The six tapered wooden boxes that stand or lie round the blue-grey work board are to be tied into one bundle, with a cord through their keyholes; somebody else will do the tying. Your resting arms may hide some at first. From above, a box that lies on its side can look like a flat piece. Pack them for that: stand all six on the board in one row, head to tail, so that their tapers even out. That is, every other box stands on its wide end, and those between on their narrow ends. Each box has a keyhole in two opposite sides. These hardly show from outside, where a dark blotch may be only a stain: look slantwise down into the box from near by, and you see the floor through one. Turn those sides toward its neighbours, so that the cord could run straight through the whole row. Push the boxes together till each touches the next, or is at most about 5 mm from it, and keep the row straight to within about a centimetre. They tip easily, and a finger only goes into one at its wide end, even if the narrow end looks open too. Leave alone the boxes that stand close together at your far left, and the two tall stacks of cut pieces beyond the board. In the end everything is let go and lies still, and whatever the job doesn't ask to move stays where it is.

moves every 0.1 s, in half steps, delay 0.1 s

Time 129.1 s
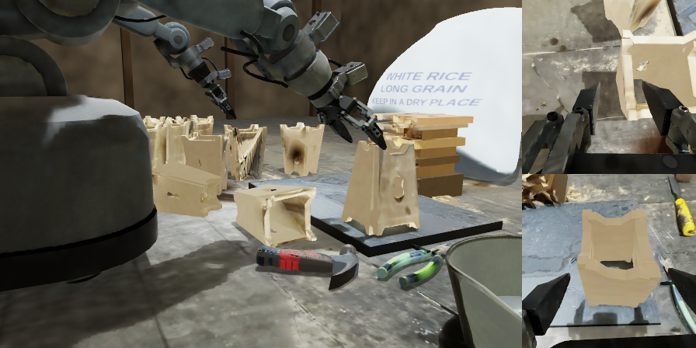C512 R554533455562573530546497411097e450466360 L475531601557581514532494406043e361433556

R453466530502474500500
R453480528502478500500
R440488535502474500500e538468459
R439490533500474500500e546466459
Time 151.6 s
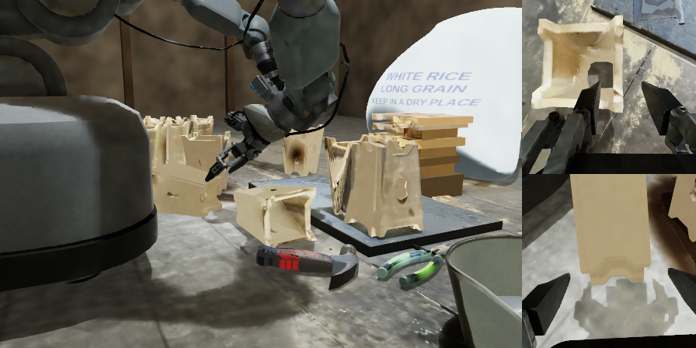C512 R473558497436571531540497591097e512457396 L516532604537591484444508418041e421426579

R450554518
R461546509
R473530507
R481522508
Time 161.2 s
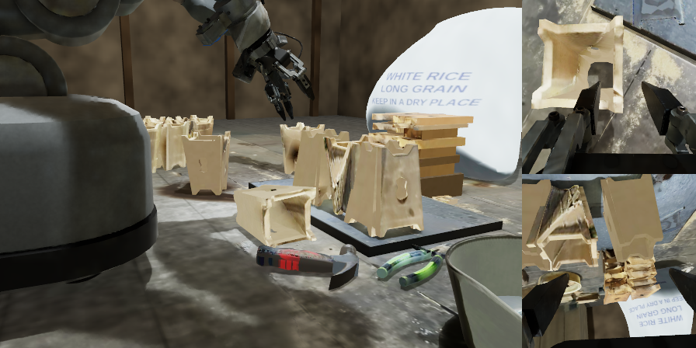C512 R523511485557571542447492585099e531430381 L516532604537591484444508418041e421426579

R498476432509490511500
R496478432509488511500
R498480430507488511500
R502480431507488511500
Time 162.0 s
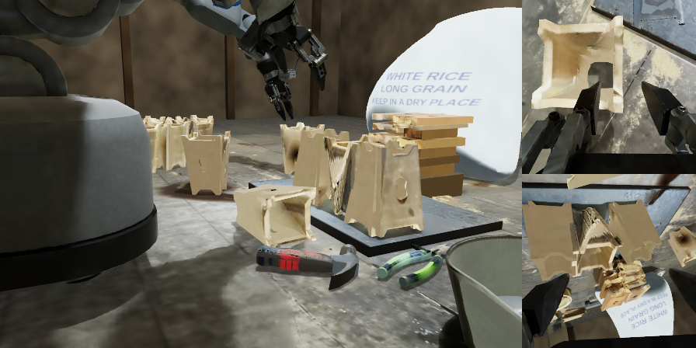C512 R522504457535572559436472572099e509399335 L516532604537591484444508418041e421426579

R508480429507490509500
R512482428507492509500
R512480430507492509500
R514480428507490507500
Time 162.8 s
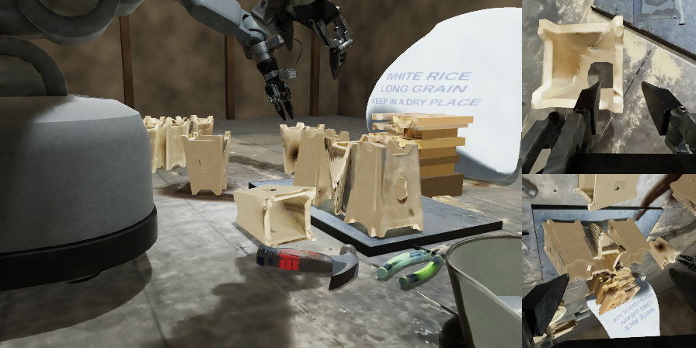C512 R522497432516570570432457559099e476382319 L516532604537591484444508418041e421426579

R506494463500496504500
R505492473
R505494477502498502500
R502496482
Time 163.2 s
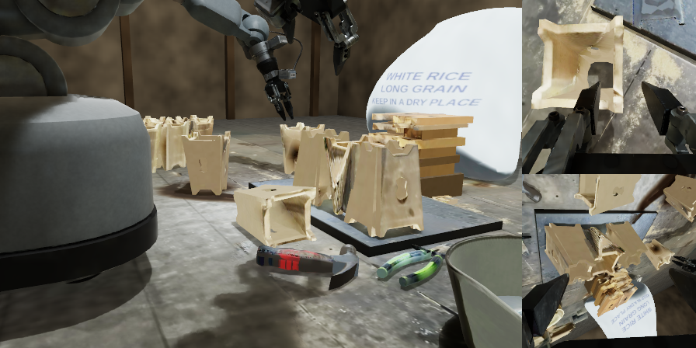C512 R522495426512569572432454556099e473379319 L516532604537591484444508418041e421426579

R504496481
R502496484500498502500
R502496486
R504496485500498500500
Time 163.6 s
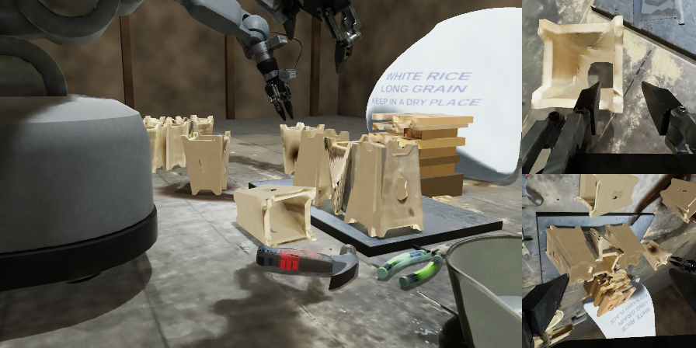C512 R521494423510568573432452555099e471378319 L516532604537591484444508418041e421426579

R501496492
hold
hold
hold
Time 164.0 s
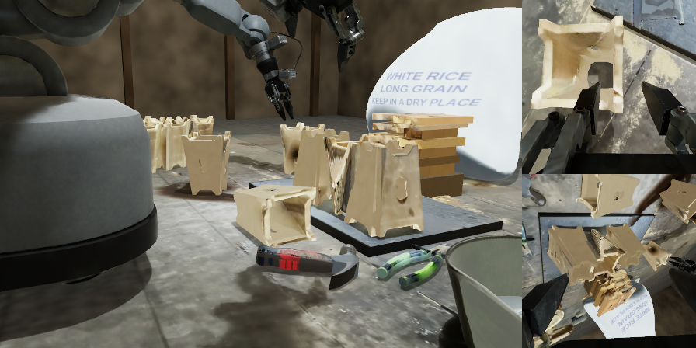C512 R522494421510568573431452554099e470378319 L516532604537591484444508418041e422426578

L508524497500504500500
L517546494500506500500
L522566485
L523568489
L515556494
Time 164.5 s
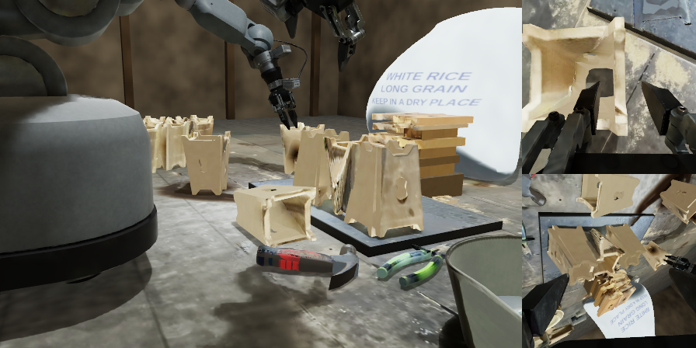C512 R522494421510568573431452554099e470378319 L520540602537591482442508419041e428430576

L508542497
L506532499
L504520498500502502460
L500508498500502502460
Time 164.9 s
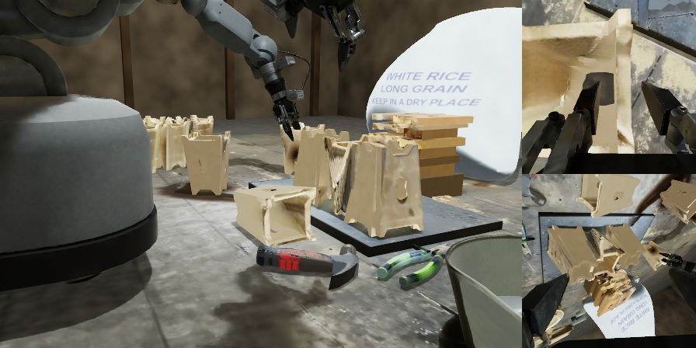C512 R522494421510568573431452554099e470378319 L523548601537591482442508419036e435434572

L500500504500500500470
L500500502500500500490
L500500502500500500494
L502500500500500500494
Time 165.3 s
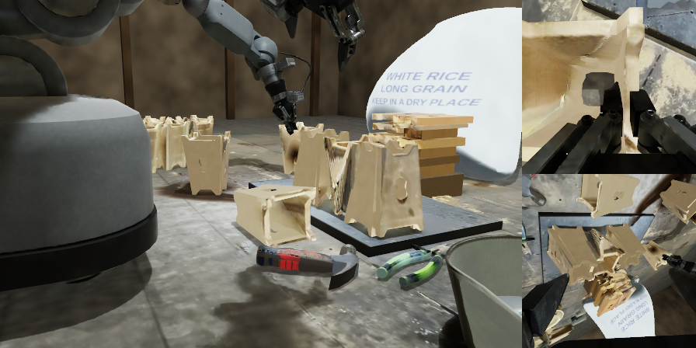C512 R522494421510568573431452554099e470378319 L522549601536591482441508419007e436434571

L502500500500500500494
L502486500
L502472500
L504448500
L508434499
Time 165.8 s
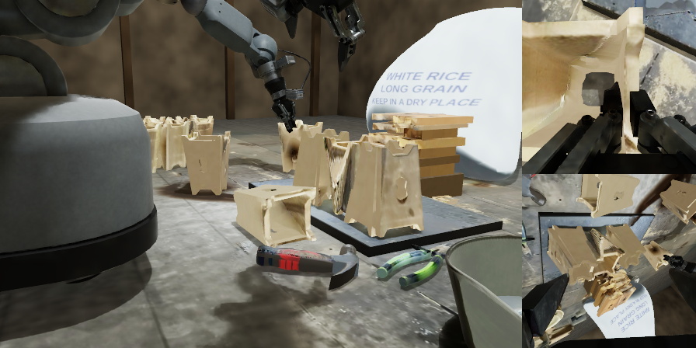C512 R522494421510568573431452554099e470378319 L522547601536592482441507419007e435434572

L512452497
L511478495
L506496495
hold
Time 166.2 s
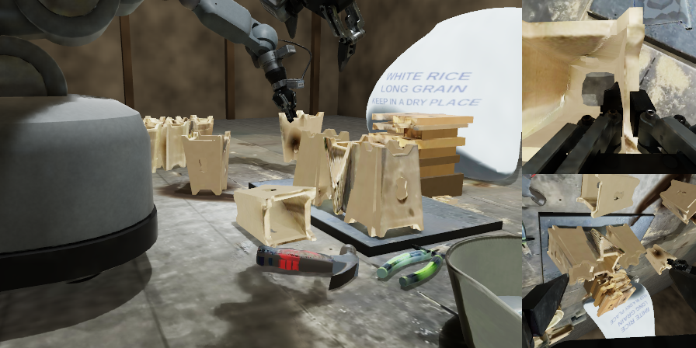C512 R522494421510568573431452554099e470378319 L522539601536592482441508419007e430430575

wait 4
L497496470500506500494
L491492441500510500494
L491496441500510500494
L490498435500512500494
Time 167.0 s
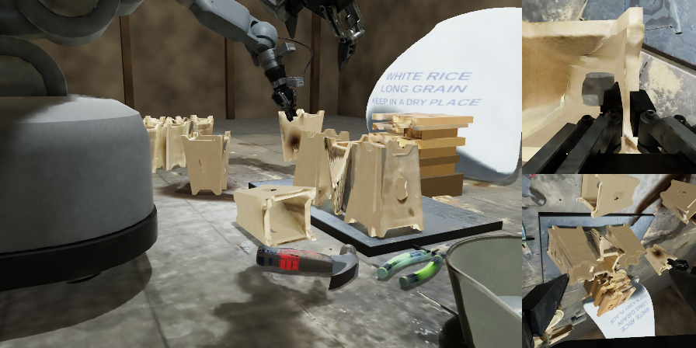C512 R522494421509568573431452554099e470378319 L522538596536592481439508422007e426429576

L488498431500512500494
L485496421500512500494
L487500441500510500494
L487498441500510500494
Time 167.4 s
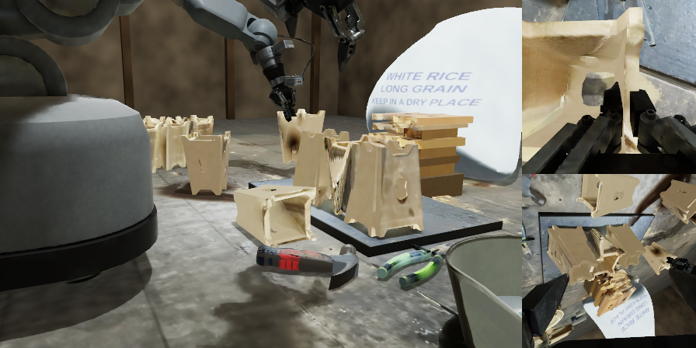C512 R522494421509568573431452554099e470378319 L520537583534592479433508426007e421429578

L486498435500512500494
L485498421500514500494
L489502441500510500494
L487502443500510500494
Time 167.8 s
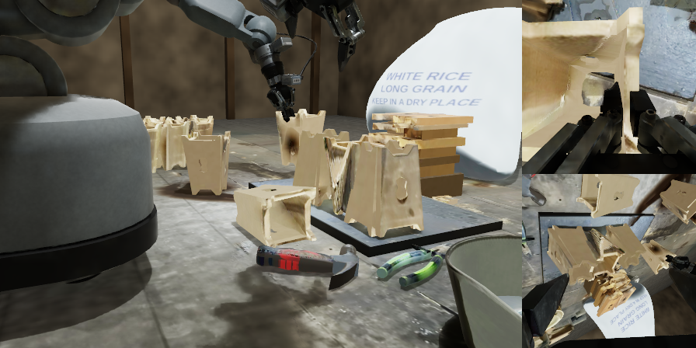C512 R522494421509568573431452554099e470378319 L518536571533591476428508431007e418428578

L485502437500512500494
L483502421500514500494
L485502441500510500494
L485502443500510500494e489512495
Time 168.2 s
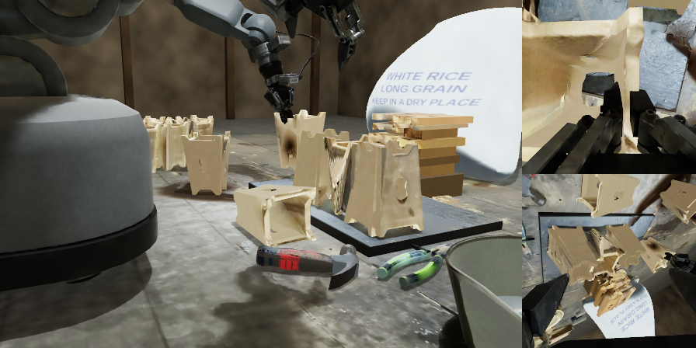C512 R522494421509568573431452554099e470378319 L516536560531591474423509437007e416429578

L485504437500512500494e491514493
L487502419498514500494
L493500440498510500494
L493502442500510498494
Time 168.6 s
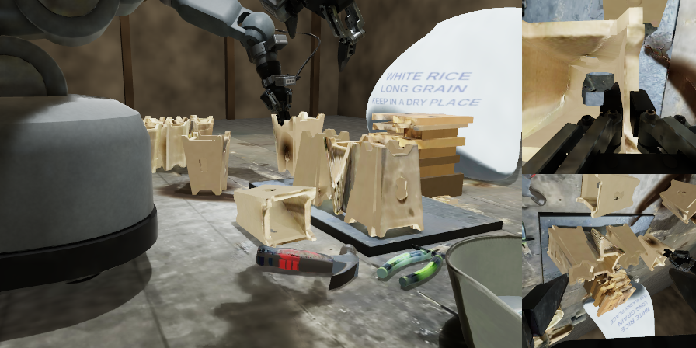C512 R522494421509568573431452554099e470378319 L513537549529591472419508442007e414430577

L488508435500512500494
L485508421498514500494
L493514420500514500494
L499520426500514500494
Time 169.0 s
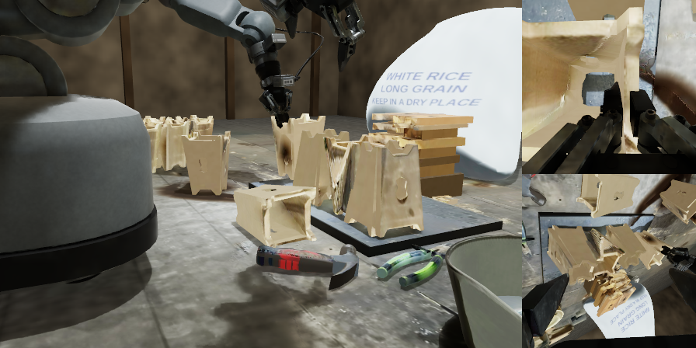C512 R522494421509568573431452554099e470378319 L512538537528591470415509449007e416432576

L501516437498512500494
L505516457
L510516467
L512516466
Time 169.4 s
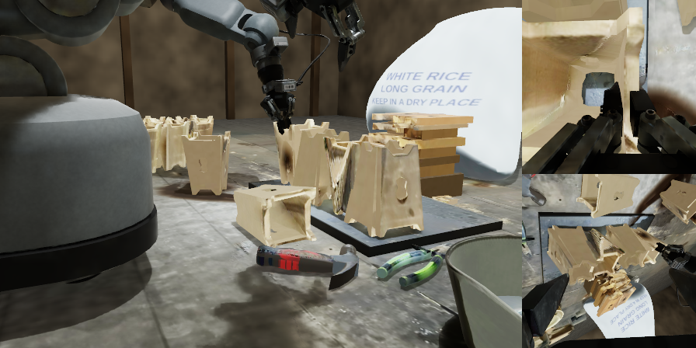C512 R522494421509568573431452554099e470378319 L514540527526591468412509454007e419435574

L507514473
L507510477
L509504473
L510502469
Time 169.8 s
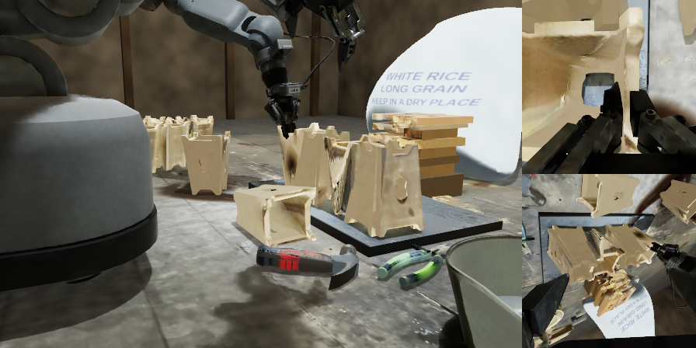C512 R522494421509568573431452554099e470378319 L516542523526591468412509454007e422438572

L510502469
L510500469
L511500471
L508500479
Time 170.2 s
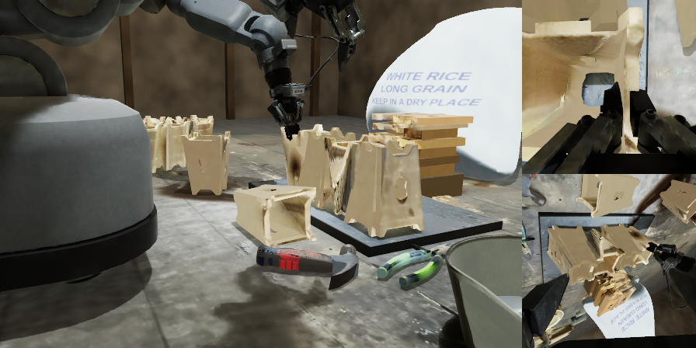C512 R522494421509568573431452554099e470378319 L518543517526591468412509454007e425440570

L508498481
L506500483
L508500481
L506500485
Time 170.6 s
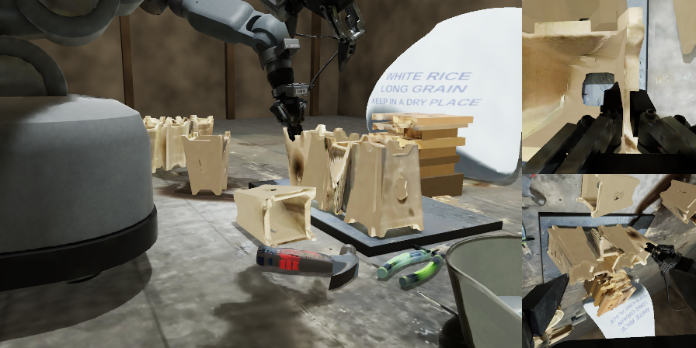C512 R522494421509568573431452554099e470378319 L519543514526591468412509454007e427441569

L507502487
L506504485
L506504485
L503502490
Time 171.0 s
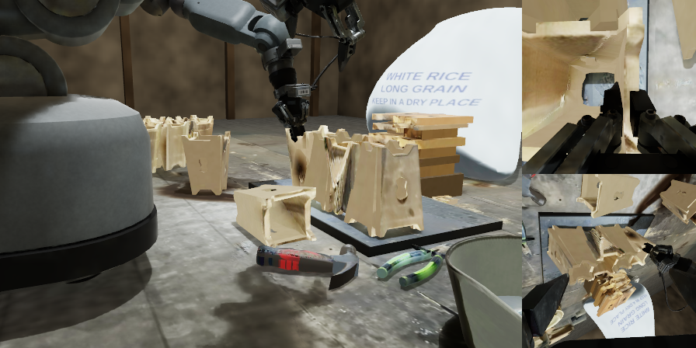C512 R522494421509568573431452554099e470378319 L520543512526591468412509454007e428442568

L501502494
L500500496
L500500496
L500500496
L500500496
L500500496
L500500496
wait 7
L500502500
L500504500
L500504500500500500522
L500504502500500500522
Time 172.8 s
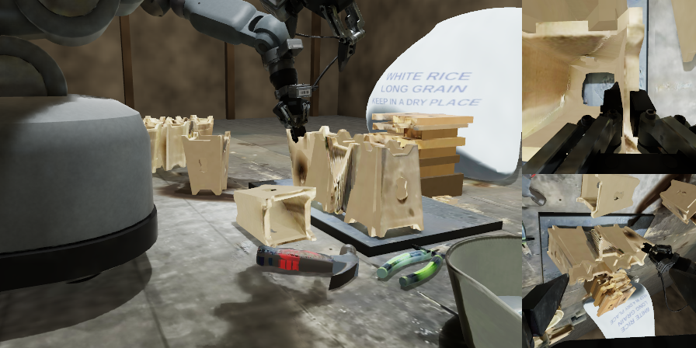C512 R522494421509568573431452554099e470378319 L521543511526591468412509454008e429442568

L498504504500498500518
L499504506502498500505
L497504506
L497502506
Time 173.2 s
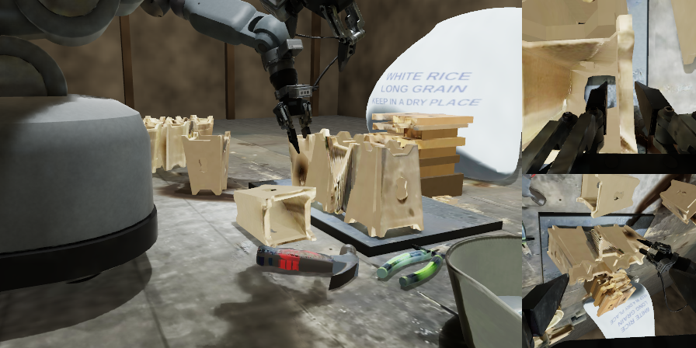C512 R522494421509568573431452554099e470378319 L521543510526591468412509454027e429443568

L497504508
L497504508
L497504510
L497506510
L497506510
L497504510
L497504510
L497504510
L497506510
L497506510
L497504508
L497504508
L497504508
L497504508
L497504506
L497504508
L499504506
L499502506
L498502504
L498502504
L498502504
L498502504
L498502504
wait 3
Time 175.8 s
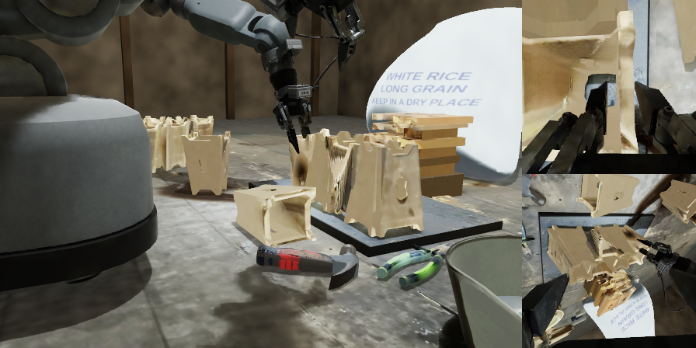C512 R522494421509568573431452554099e470378319 L521543511527591468412510454027e429443568

L493478511
L486452518
L485424524
L488408521
L475426493496502496540
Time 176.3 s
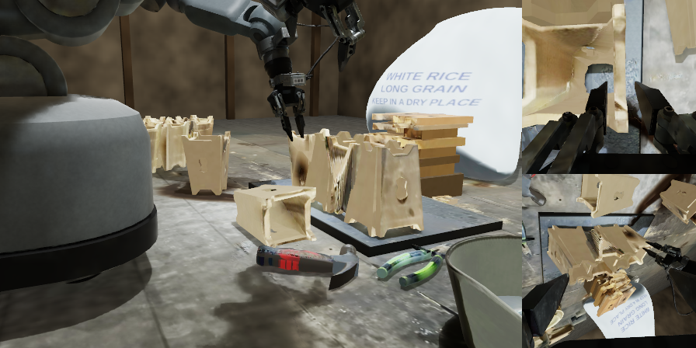C512 R522494421509568573431452554099e470378319 L517537515525592469412509453027e425438571

L465448460492500497540
L460472450492502499540
L458482450494502497540
L452486451494500497533
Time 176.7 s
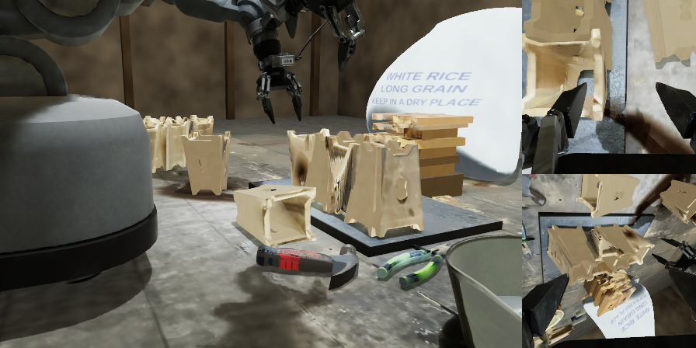C512 R522494421509568573431452554099e470378319 L510526511527590466412508453075e417434575

L441490440492500497520
L463492460494500499507
L463498458492502499500
L459504454492500497500
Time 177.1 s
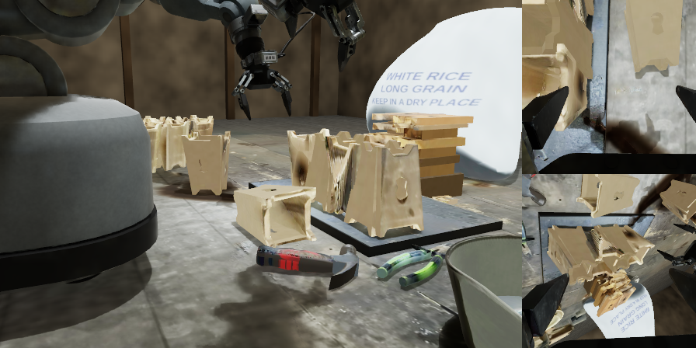C512 R522494421509568573431452554099e470378319 L502525502529588462413508452101e410435575

L443510444490500497500
L449524445490500497500
L456540453488500497500
L465540462490500499500
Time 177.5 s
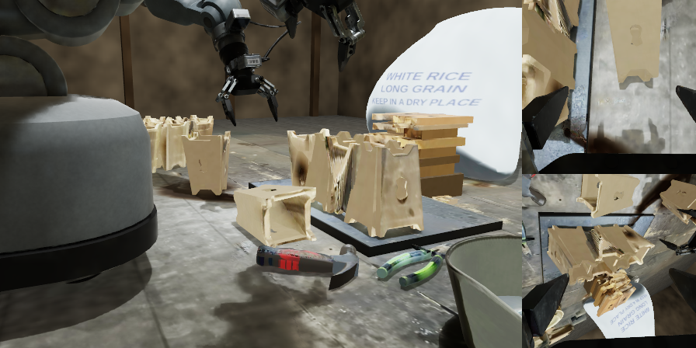C512 R522494421509568573431452554099e470378319 L494528494531585458413507451101e404436574

L475552473490498499500
L487560471488498497500
L486550483492500499500
L493546491492500499500
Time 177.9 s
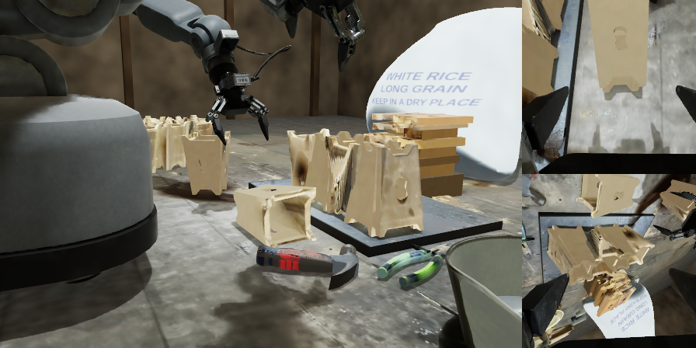C512 R522494421509568573431452554099e470378319 L489539487533581451414505450101e401440571

L501548490490498497500
L497542492492498499500
L495536494492498499500
L503532494492498497500
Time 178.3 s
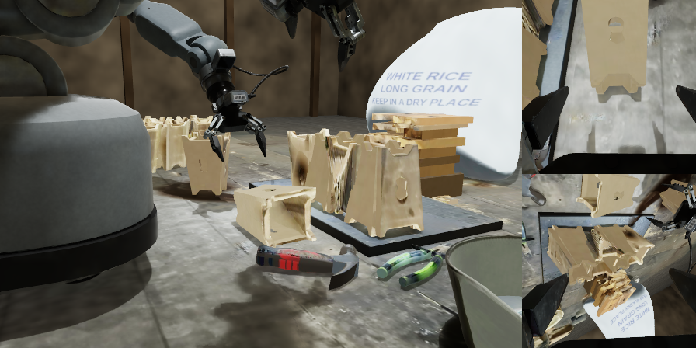C512 R522494421509568573431452554099e470378319 L488546486534578447414503449101e401443569

L502532496492498499500
L499526494492500499500
L500522496494500499500
L500520496494500499500
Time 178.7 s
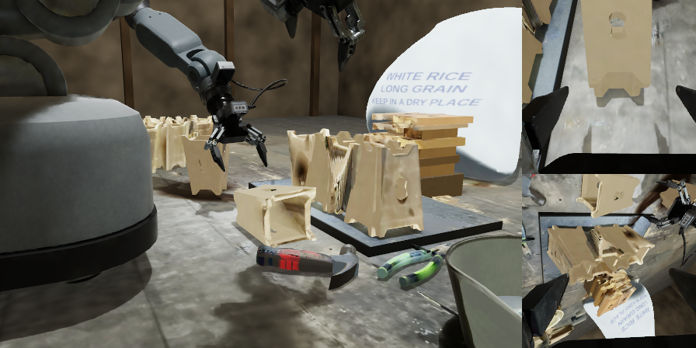C512 R522494421509568573431452554099e470378319 L489552485536573443414502448101e401446566

L501516494494500499500
L499516494494498499500
L499514492494498499500
L501514494494500499500
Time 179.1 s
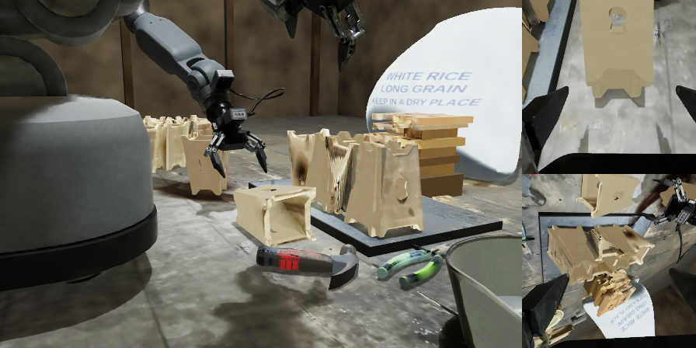C512 R522494421509568573431452554099e470378319 L489556485538571440415501448101e401447565

L504508496
L502504498
L502498496
L501496494
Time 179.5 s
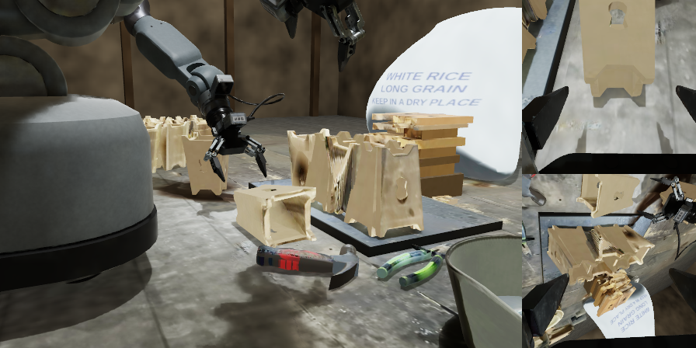C512 R522494421509568573431452554099e470378319 L489557485538570439415501448101e402448564

L501496494
L501496494
L501496494
L501496494
L502498496
L502498496
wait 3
L512520483496500498500
L523540469494500497500
L526554463
L524558465
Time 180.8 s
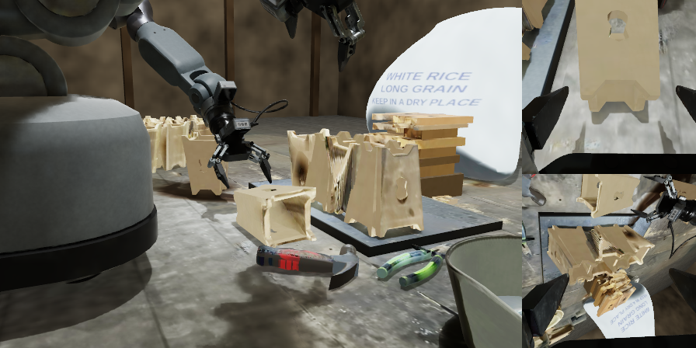C512 R522494421509568573431452554099e470378319 L491560480539566436414500448101e404452561

L522548467
L518534478
L515528490
L507516495500500498460
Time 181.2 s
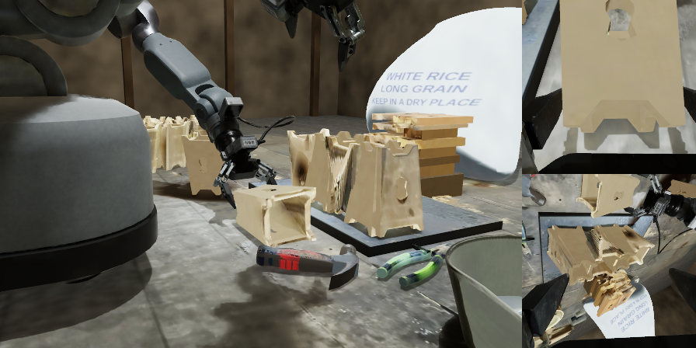C512 R522494421509568573431452554099e470378319 L496569472539567436415500448101e410459554

L504506502500500498460
L501504508502498500460
L499504506502498502460
L499504506502500502460
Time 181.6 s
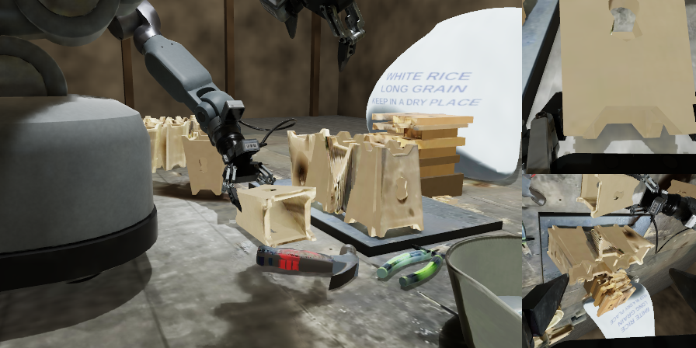C512 R522494421509568573431452554099e470378319 L497570471539566436415500448078e411460553

L499504506502500500460
L499490506
L499476506
L500452504
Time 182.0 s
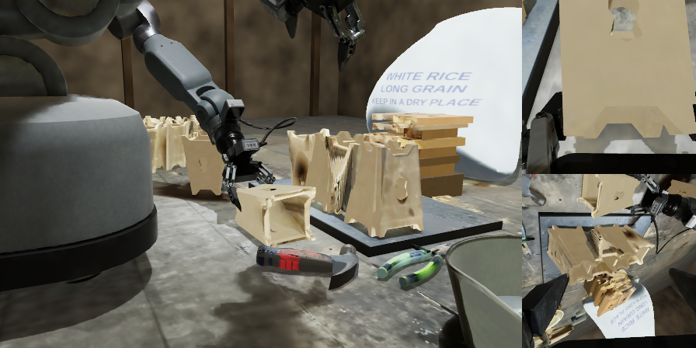C512 R522494421509568573431452554099e470378319 L496570472539567437415501448078e411460553

L506434497
L508450497
L510476497
L506494501
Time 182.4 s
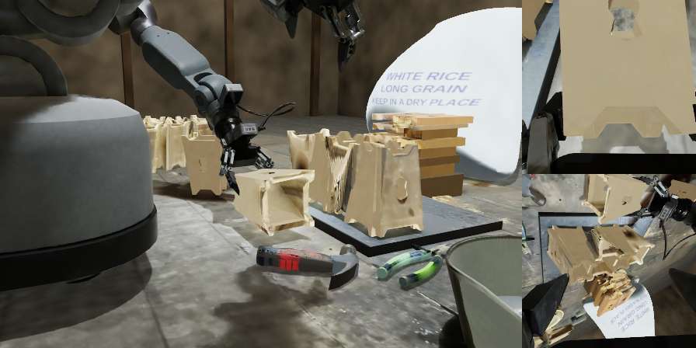C512 R522494421509568573431452554099e470378319 L496561472539567437415500448078e408456557

L504496504
L504496504
L504496504
L504496504
L504496504
L506496501
L504498500
hold
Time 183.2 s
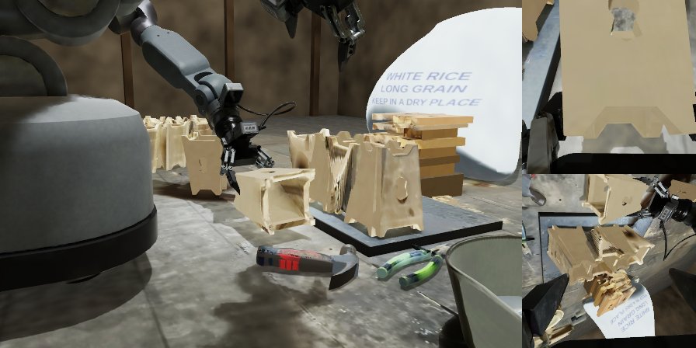C512 R522494421509568573431452554099e470378319 L496561472539567437415501448078e408456557

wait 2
L499482508500502504490
L494464515503506508490
L493442527505508509490
L491430529505506507490
